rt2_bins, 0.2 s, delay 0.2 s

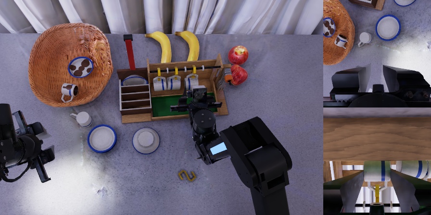R 538 -133 66, 98 0 -19, 0 100 1, 44. L 343 286 202, 36 -9 -93, -89 -34 -31, 24. Camera 156 18 804, 40 -5 -92, -9 -100 1

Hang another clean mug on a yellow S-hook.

0 128 128 127 128 128 128 75 125 114 122 136 126 89 181
